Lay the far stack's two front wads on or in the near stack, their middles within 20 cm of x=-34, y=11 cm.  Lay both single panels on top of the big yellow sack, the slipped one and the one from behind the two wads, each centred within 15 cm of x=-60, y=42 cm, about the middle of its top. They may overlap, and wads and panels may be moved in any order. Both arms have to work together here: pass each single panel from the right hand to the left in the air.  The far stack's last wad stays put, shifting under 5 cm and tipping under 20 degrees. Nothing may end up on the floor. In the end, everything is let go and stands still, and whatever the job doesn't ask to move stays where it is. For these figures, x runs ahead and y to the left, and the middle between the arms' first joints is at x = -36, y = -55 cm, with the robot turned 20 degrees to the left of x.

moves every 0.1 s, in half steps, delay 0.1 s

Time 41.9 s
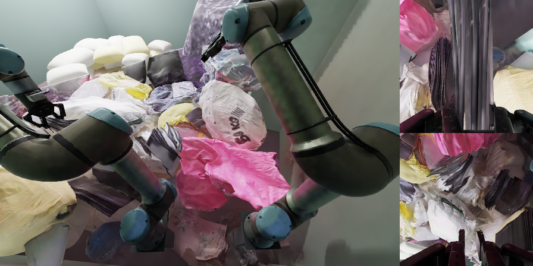C551 R504569402435575512480499402018 L340625361516594471452482414041

L469630504
L468660500
L475684490
L488694482502498498490
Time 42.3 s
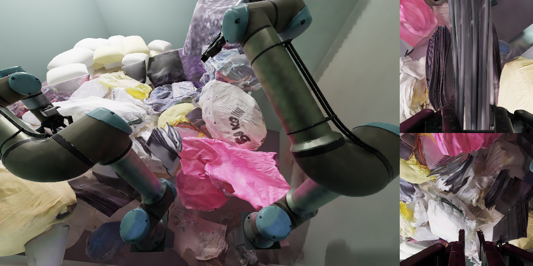C551 R504569402435575512480499402018 L336648362516595472452482414041

L502694472
L517678468
L523650467
L524618469
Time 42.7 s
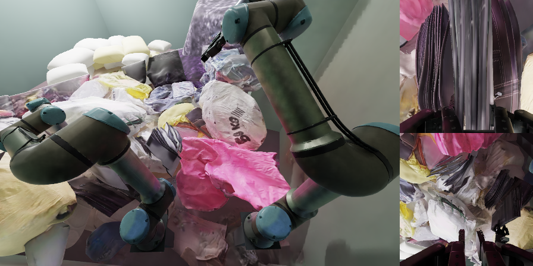C551 R504569402435575512480499402018 L336681358516595473453484413041

L517574478
L508536489
L501512496
L499506496
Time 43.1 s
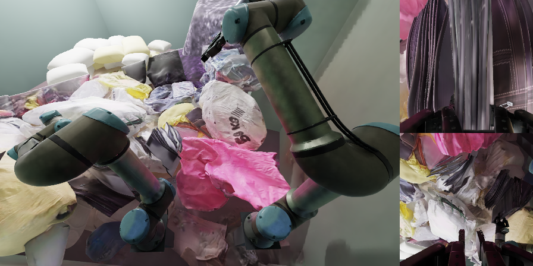C551 R504569402435575512480499402018 L339693355516595473453484413041

L501504496
L501504496
hold
L498504500
